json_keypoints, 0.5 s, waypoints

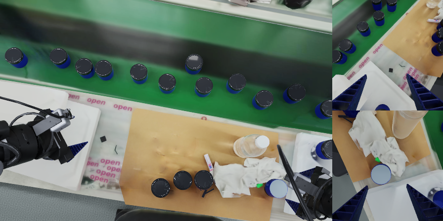R 189 -383 114, 14 32 -94, 92 -39 1, 81. L 289 243 197, 37 -52 -77, -82 -57 0, 81. Camera 192 -9 1023, 21 2 -98, 9 -100 0
{"right": {"points": [172.5, -420.5, 226.8, 143.0, -363.1, 113.8, 235.6, -402.2, 114.4]}, "left": {"points": [244.8, 305.4, 289.7, 248.0, 213.9, 197.3, 330.3, 271.7, 197.6]}}

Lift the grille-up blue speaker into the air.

{"right": {"points": [163.4, -413.4, 218.7, 129.7, -357.2, 106.1, 225.7, -391.6, 106.3]}, "left": {"points": [244.8, 305.4, 289.5, 247.3, 213.5, 197.1, 330.9, 272.0, 197.4]}}
